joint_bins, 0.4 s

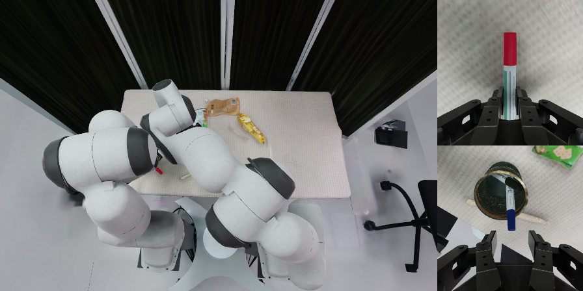R joints 88 30 -46 -106 20 103 -57, 354 147 177, -26 -27 -93, 71 -70 0, 42. L joints 2 9 12 -166 -20 175 116, 310 363 24, 0 0 -100, -80 60 0, 14. Camera -26 21 1139, 38 2 -93, 8 -100 1

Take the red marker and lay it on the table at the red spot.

128 128 129 128 127 129 128 128 128 128 128 128 128 128 128 11
